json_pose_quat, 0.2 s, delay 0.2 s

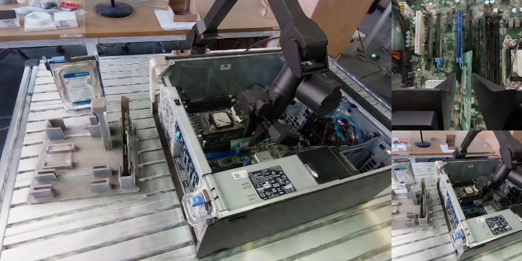R 356 263 57, 34 -23 -91, -77 -62 -14, 24. Camera 787 228 487, -67 -16 -72, -34 93 11
{"arm": {"position": [0.356, 0.263, 0.057], "rotation": [0.025, 0.876, -0.434, 0.209], "gripper": 0.024}}

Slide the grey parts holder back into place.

{"arm": {"position": [0.354, 0.257, 0.114], "rotation": [0.047, 0.883, -0.423, 0.198], "gripper": 0.025}}
